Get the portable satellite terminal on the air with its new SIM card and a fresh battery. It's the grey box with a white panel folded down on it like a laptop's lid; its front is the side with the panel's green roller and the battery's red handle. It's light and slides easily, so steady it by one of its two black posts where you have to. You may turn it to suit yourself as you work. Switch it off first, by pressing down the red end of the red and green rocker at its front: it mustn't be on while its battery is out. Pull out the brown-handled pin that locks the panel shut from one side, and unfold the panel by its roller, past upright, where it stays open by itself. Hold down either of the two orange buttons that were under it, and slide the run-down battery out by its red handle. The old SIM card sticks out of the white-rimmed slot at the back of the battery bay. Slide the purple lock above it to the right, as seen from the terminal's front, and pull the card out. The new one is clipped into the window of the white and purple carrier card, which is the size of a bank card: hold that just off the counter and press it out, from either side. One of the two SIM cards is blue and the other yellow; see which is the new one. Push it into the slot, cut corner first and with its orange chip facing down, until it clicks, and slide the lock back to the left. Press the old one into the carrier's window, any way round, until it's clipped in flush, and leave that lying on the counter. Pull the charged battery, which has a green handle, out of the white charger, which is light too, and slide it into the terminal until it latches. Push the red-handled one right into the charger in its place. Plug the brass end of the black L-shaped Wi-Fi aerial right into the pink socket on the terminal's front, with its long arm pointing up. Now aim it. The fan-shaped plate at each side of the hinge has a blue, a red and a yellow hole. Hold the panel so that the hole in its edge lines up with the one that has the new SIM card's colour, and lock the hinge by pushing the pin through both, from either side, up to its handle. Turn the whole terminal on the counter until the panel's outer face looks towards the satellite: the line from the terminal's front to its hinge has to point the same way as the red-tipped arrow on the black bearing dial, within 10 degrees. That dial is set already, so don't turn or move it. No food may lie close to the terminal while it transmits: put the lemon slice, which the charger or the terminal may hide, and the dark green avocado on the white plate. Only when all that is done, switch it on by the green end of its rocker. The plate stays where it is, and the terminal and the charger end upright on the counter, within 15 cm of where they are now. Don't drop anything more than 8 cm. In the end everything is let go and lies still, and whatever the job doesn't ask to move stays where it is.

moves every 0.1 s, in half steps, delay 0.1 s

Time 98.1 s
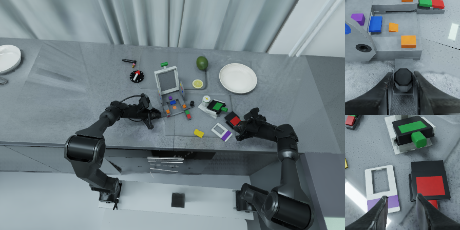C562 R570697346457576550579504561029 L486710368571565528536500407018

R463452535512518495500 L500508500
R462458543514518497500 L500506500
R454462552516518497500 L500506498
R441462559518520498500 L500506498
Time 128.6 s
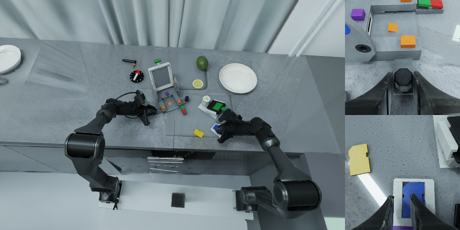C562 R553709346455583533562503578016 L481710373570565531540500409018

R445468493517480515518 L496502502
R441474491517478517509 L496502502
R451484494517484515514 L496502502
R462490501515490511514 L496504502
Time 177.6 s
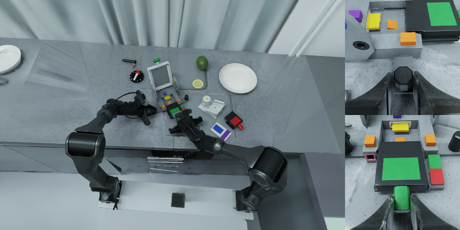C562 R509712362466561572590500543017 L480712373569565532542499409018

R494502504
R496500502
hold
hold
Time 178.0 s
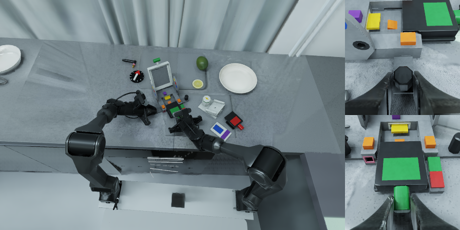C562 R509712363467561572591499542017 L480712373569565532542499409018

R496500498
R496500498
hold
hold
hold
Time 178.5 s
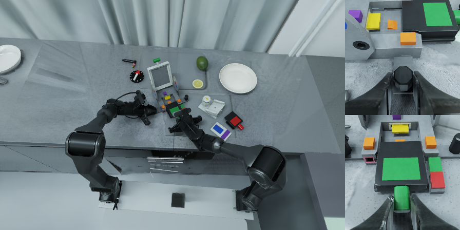C562 R509712363466561572590500543017 L480712373569565532542500409018

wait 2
R495496510
R492490521
R488492527 L500500500
R487492531 L502500498500502502490
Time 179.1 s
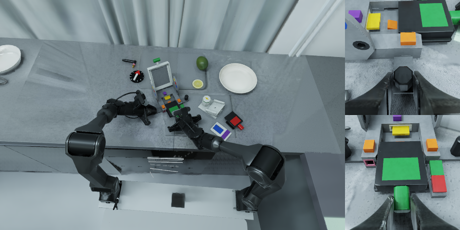C562 R508712365466562571590500543017 L480712374569565532542500409018

R485492531 L504500498
R485492531 L506500496500506502490
R486492529 L505500494500506502490
R488492525 L507500493500508500490
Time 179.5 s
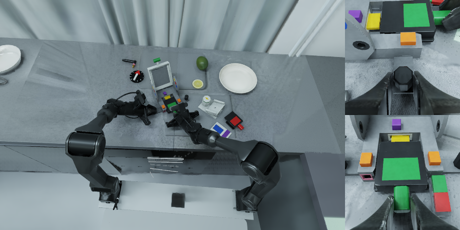C562 R506712370467562571591499542017 L481712374569565532542500409018

R490492521 L507500491500508500490
R490494519 L507500491500508500490
R489496517 L507500489500508500490
R491498517 L507500489500508500490
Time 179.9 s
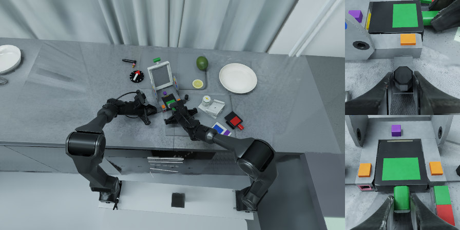C562 R504712373467562572591500542017 L481712374569565532542500409018

R491500515 L507500489500508502490
R493498511 L507500489500508500490
R495498508 L507500487500510500490
R494498504 L509500485500510500490
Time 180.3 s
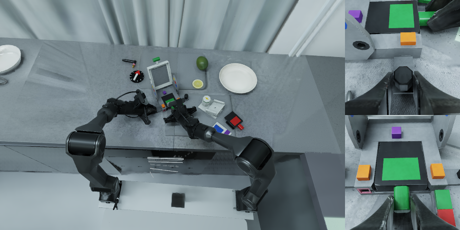C562 R503712375467561572590498543017 L480712375569565532543500410018

R494498504 L509500485500510500490
R496498504 L509500485500510500490
R496498504 L509500485500510500490
R494498504 L509500485500510500490
R494498504 L509500485500510500490
R500498496 L503500490500504500490
R503500490 L498500496500498500490
R501500490498500502509 L498500494500498500509
R501500490 L499500494
R501500490 L499502494
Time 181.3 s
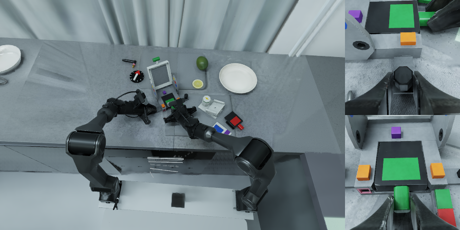C562 R503712375467561572591499542017 L480712375569565533543500410018

R501500490 L499500494
R501500492 L499500494
R501500492498500502515 L499500494500500500514
R501500492498500502515 L498502494500500500514
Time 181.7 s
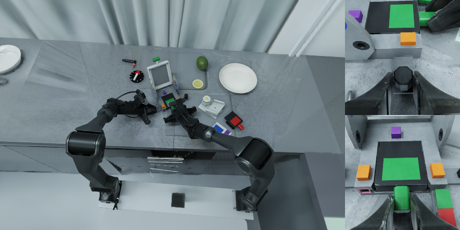C562 R504712375467561572591499542020 L480712374569565532543500410020

R499498494498500502508 L498498498500498500508
R498494496 L497490506
R496494498 L497492506
R496496498 L497492506
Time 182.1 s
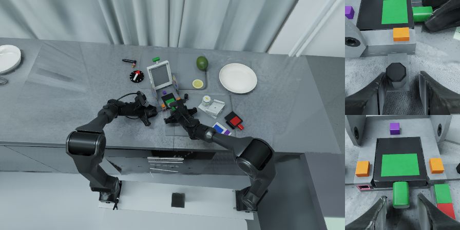C562 R504713374468562571591500542031 L481713373569566531541500409031

R499484494 L492482497502502500500
R503470492502498500500 L487472487502508500500
R507460487 L485460485502508500500
R509456487 L487450485500508498500
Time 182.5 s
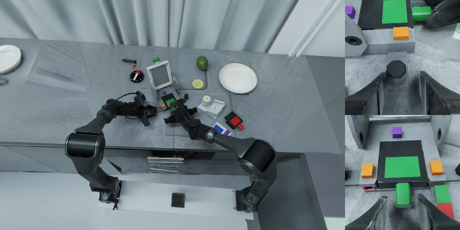C562 R504709373467562571591500542031 L479712372568566530541500409031

R521456486 L491446489502506498500
R531454487500498498500 L497444488
R549446484500496498500 L503434486502504498500
R567442482498494498500 L508424481502506498500
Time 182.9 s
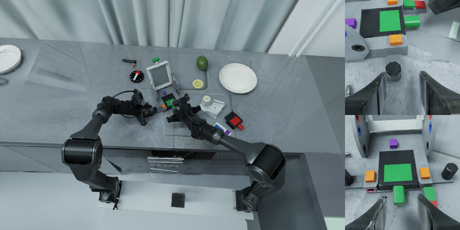C562 R508701370467561572591499542031 L478704369570566528537500407031

R574456478498492498500 L519422484500506498505
R576472478498490500500 L529426490500506498505
R563486481498490500500 L532438495500506498500
R557494483500488502500 L547444504502506498500
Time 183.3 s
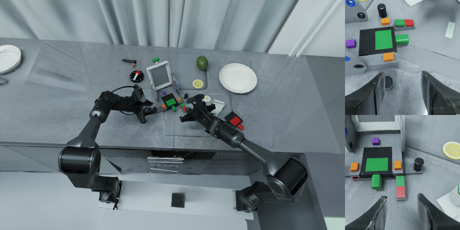C562 R523693366468564570590498543031 L481693366571566525534499406035

R555496485502488504500 L563448513502508498500
R561498487502488504500 L576446520504508498500
R538496497505492508500 L556462519
R540494501507492507500 L558474523502504498507
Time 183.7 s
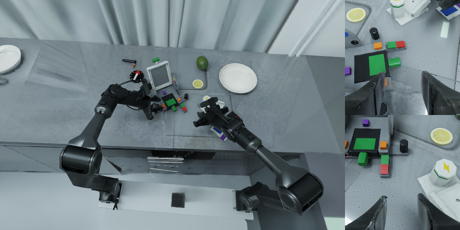C562 R535693361465567565587498549031 L491685366572566521528500404035

R550498502507496507500 L569478528502506498507
R566500500506496503500 L583476533502506498500
R547500508506500505500 L563480529
R553502508504500506500 L563482531504502496500
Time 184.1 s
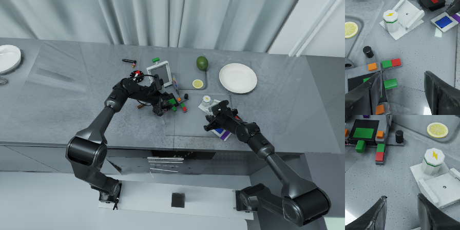C562 R542693357461567563584499554031 L500683368573567516522499403042

R563506507502502506500 L571480534506504496500
R576510502500502504500 L584478539508506495500
R557510505 L565480533506502496500
R558512503499502506500 L565486535506500496507
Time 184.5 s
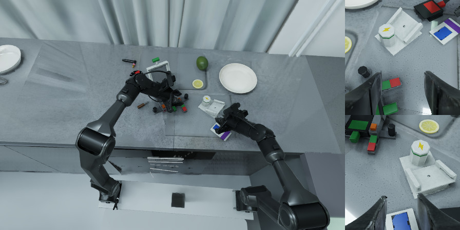C562 R553692354458566563582497558031 L512683371573567511517497401042

R568516500497502506500 L569492538508502495507
R580518495497502506500 L582494543509504493500
R552514502497502508500 L559490535509500493500
R552520500495502510500 L555494537509498493500
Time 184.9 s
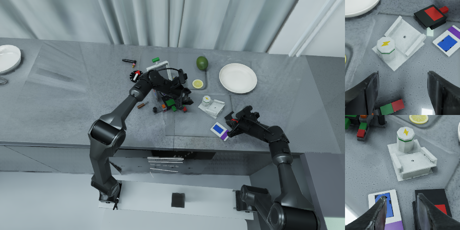C562 R565693351459566562580494560031 L523686375573568506513496401048

R560528497493502513500 L556498545511498493500
R566532496493502515500 L560498551511498493500
R558542497493500517500 L556512549511498491500
R546548502493500517500 L548516544511496491500
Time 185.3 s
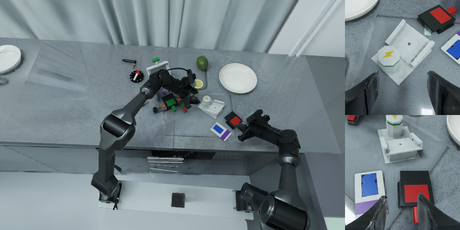C562 R576695348460568561579491561031 L532693379573569503510495401048

R536548503496500518500 L542512541513496491500
R527540506496502520500 L537496539515496489500
R521536508496504520500 L527474532517496489500
R515532509496504522500 L518458527517494487500
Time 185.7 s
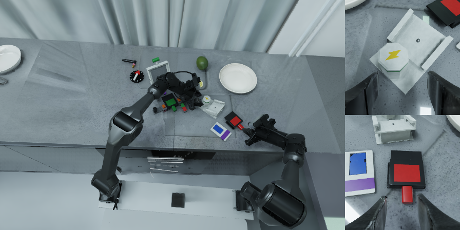C562 R583700346460569560577491563031 L536702382571570501508493401048

R511530509498506522500 L512448523517494487500
R505526512498506524500 L512444521515494487500
R503524512498506524500 L510446519515494489500
R503522512496506524500 L510448519515492489500
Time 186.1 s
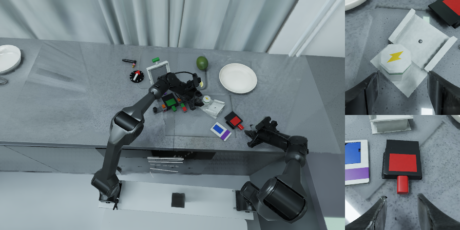C562 R586704345459570559576490564031 L537703383572569502508494400048

R503522510496506522500 L507454515513494491500
R501522510498506522500 L505462510509496493500
R497518510498506524500 L502478504506498496500
R493514511498506524500 L502490502
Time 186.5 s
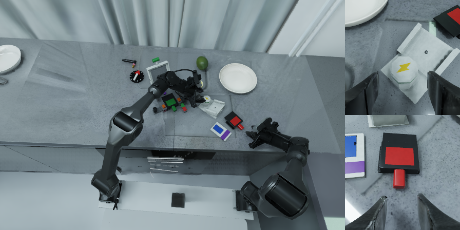C562 R588706345460570559576490564031 L538699385574566507510499401048

R491510513498506524500
R489508513498506524500
R489508513498506524500
R489508513498506524500
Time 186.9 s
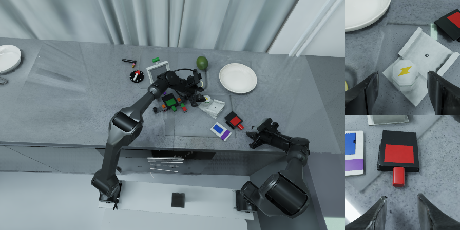C562 R589707345459570558576491564031 L539697386575565508511500401048

R491504511498506520500
R493500509499504514500
R494498504501502508500
R496498502
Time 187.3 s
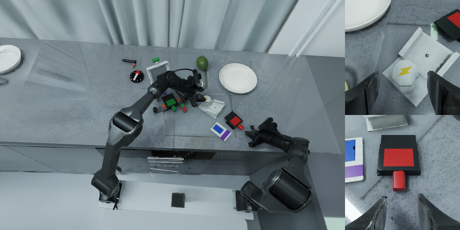C562 R588708346455567559578497563031 L539697386575565508511500401048

hold
hold
hold
R489508509498500498500 L506510499
R480518520 L512520501
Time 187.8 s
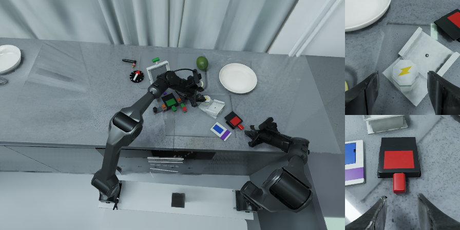C562 R587708347454566559578499562031 L539697386575565508511500401048

R478526526496502496500 L516526503
R484528527496504496500 L516530503
R490526523496504494500 L514530503
R495518514498504496500 L510520503
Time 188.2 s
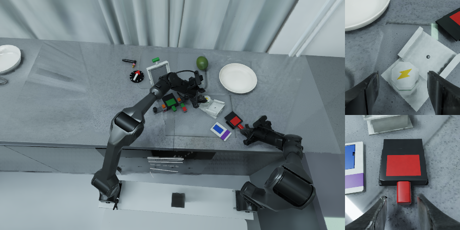C562 R583712350454568557577500563031 L541700386575565509511500401048

R499510510 L510518501
R501506508 L510518501
R502504506 L512520503
R502504506 L510518503
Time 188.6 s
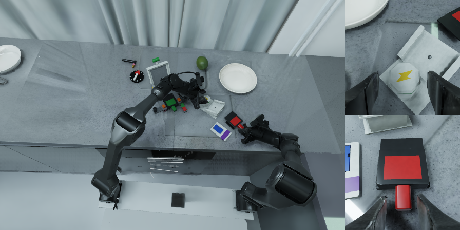C562 R582713351454568557578501562031 L542702386575565509511500401048

R502504504 L510520503
R502502502 L510518503
L508512503
L506506501
